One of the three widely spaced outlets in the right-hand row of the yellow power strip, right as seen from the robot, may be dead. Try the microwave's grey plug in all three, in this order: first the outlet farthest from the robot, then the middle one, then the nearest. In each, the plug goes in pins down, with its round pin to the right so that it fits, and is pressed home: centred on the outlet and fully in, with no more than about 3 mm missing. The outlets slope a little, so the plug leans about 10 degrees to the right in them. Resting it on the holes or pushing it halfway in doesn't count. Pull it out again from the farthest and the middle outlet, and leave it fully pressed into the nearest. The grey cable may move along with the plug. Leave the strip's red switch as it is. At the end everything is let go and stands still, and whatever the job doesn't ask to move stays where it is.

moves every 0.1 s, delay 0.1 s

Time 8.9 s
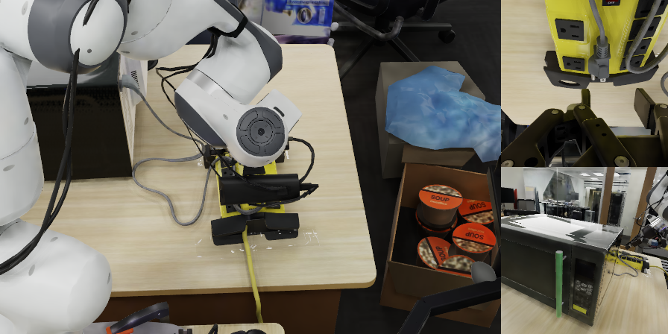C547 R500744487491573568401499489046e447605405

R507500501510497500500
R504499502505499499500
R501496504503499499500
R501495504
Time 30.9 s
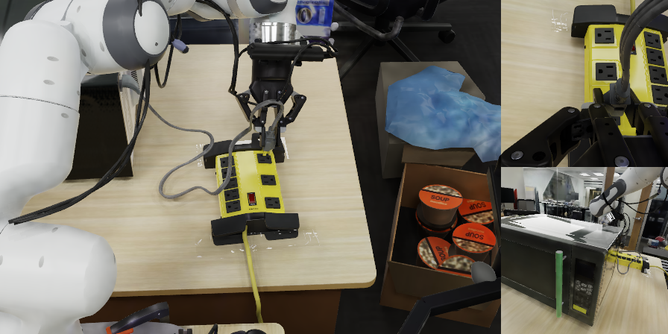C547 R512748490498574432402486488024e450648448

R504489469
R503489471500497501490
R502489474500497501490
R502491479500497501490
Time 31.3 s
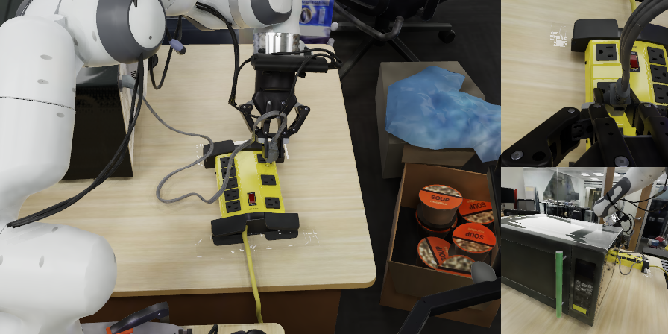C547 R513748484497574433402486489024e449643447

R502493483500497501490
R502496487499496501490
R502498489499496501490
R503496491499496501490
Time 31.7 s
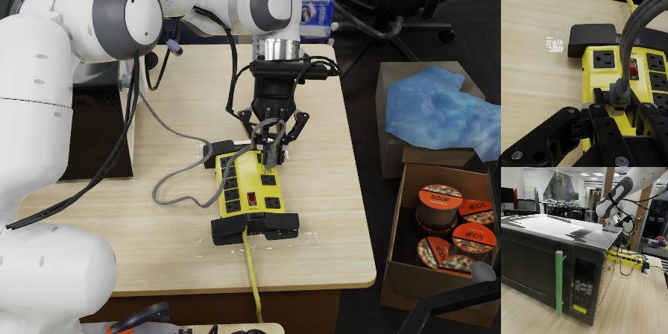C547 R512750482496574433402485489024e449642446

R504496493500496501490
R505497494500497501490
R505496494500497501490
R505495494500497501490
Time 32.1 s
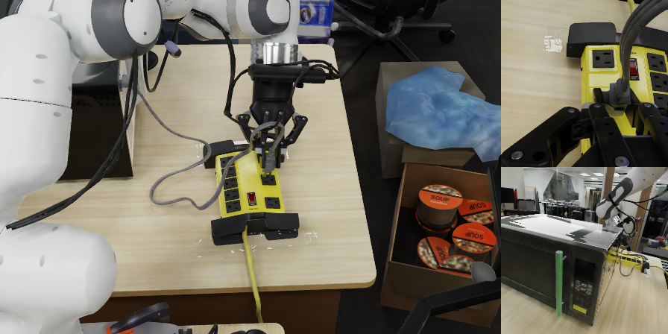C547 R511751481497574432402485489024e448642446

R505494495500497501490
R505494495500497501490
R505494495500497501490
R505494495500497501490
R505494495500497501490
R505494495
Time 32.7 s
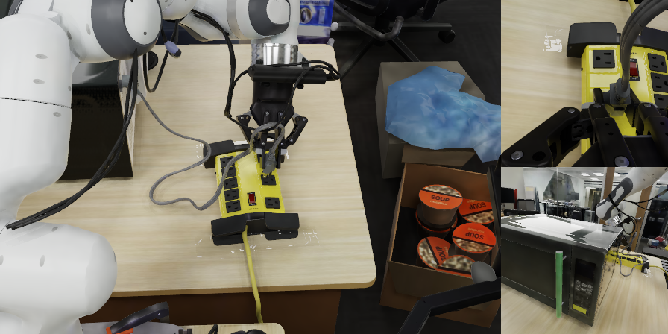C547 R512751481497574432402484488024e448641446

R503494495
R502494497
R500495498
R499497499
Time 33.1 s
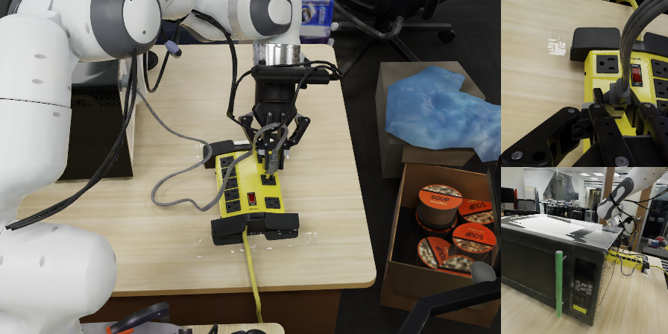C547 R513750480497574432402484486024e448641445

R499498500
hold
R500498500
R500498500
R500498500
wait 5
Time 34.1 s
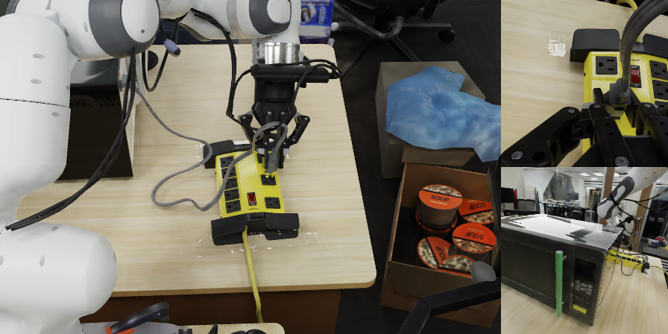C547 R513750479498574432402484486024e448640445

hold
R501501499
R501503499
R501504499
R501504500
R501504501
R501504501
R501505501
R501505502
R500505502
R500506502
R500507503
R500507503
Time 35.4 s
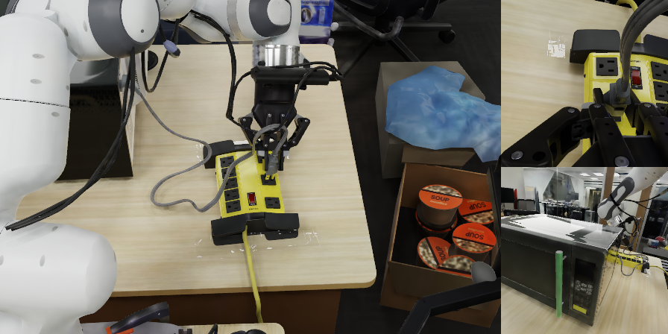C547 R513751479498574432402484486024e448640445

R499509504
R499511504
R499514504
R499516504
R499517504
R499515504
R499512504
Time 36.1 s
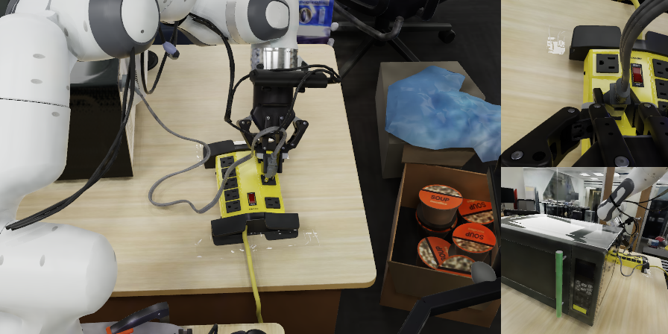C547 R512752479498574432402484485024e448641445

R500510504
R500509504
R500509504
R500509504
R500508504
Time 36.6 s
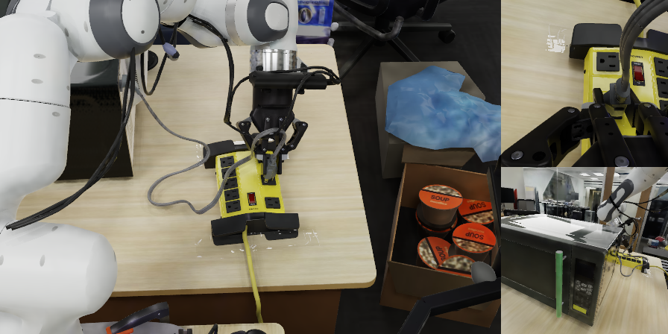C547 R512753479499574432402484485024e448641446

R500507503
R500507503
R499512502
R498516501
R497518500
R497521500
R496524500
R496523500
R496524500
R496525500
R496526500
R496526501
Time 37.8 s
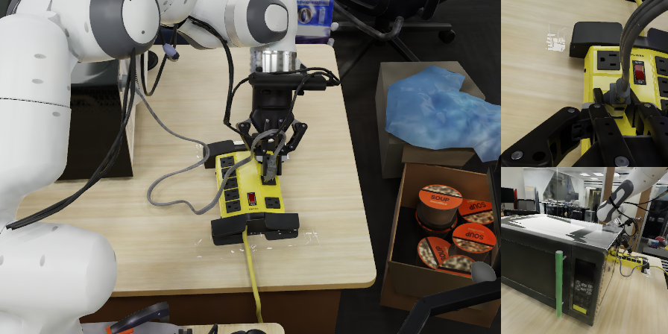C547 R512754479499574432403484485024e448642446

R496526501
R496525501
R496521501
R496520502
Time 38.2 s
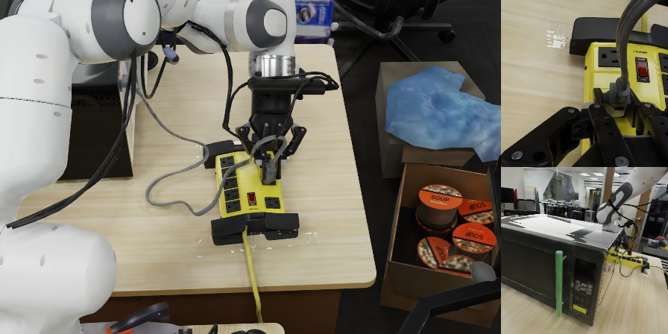C547 R512756479499573432403484484024e448642446

R496520502
R496520502
R496520502
R496520502
R496520502
R496520502
R496520502
R496520502
R498508502
R500496502
R503482502
R506469502
R507462502
R508456502
R507458501
R506462501
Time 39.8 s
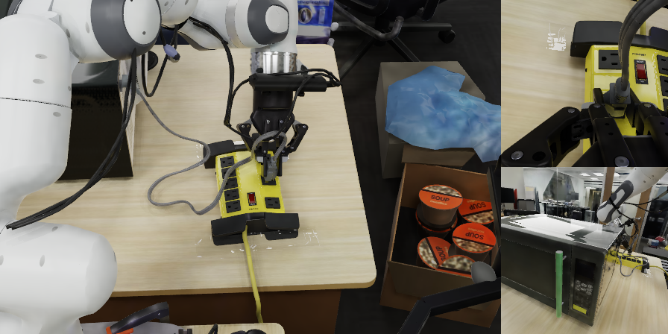C547 R513752479498574433402485485024e448641446

R504471498
R502480493
R502487479
R503490469
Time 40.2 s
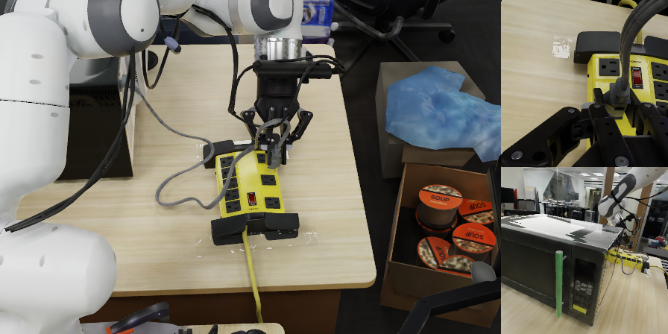C547 R514747479499575433402486486024e448638444

R501490469
R501491470
R500492474
R500493476
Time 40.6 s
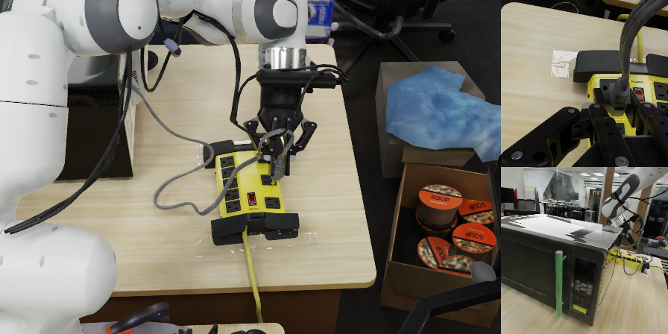C547 R516747472498573432402485488024e448635442

R499493479
R499495483
R498497487
R498499491
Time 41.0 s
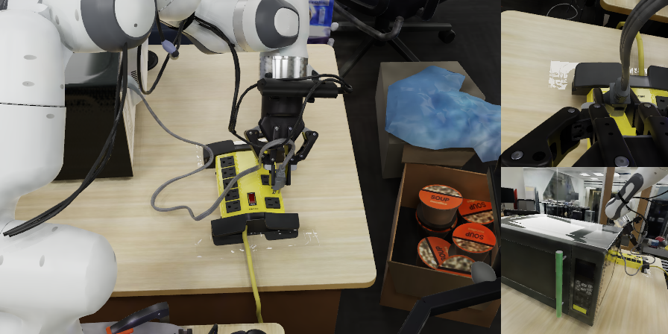C547 R515748467497573432402485488024e448633441

R498500493
R498498495
R498498496
R497499498
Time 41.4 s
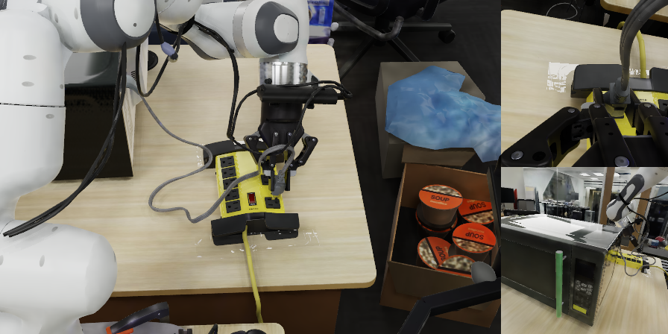C547 R515750466497573432402485488024e448633440

R498498498
R498497498
R499496498
R499496498
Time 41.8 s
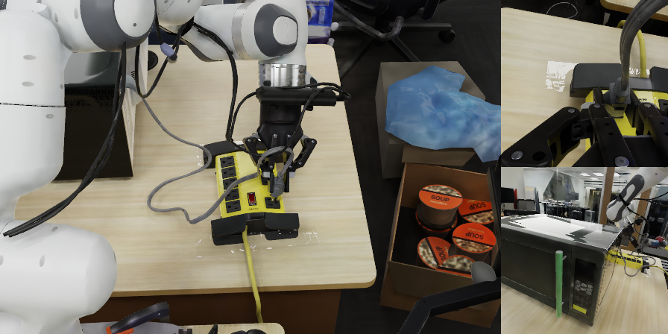C547 R515750466498573432402484487024e448633440

R499496499
R499496499
R499495499
R499495499
R499495498
R499495498
R499495498
R499495499
R499495499
R499495499
R499495498
R500496498
R499496499
R500497499
R500497499
R500498499
R500498499
R500498499
R500497499
R500497499
R499498499
R499498500
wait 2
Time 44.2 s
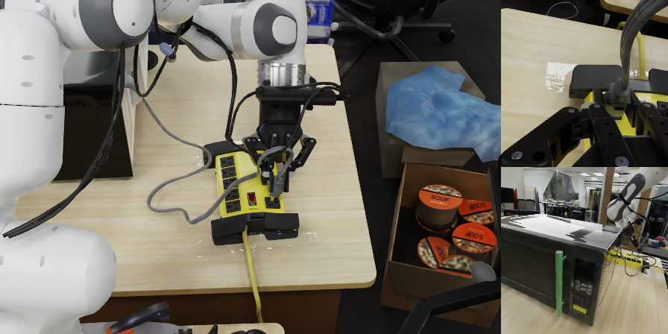C547 R515750466498574432402484486024e448632440

R500499499
R500500499
R500501499
R500502499
R500502499
R500503499
R500503500
R500503500
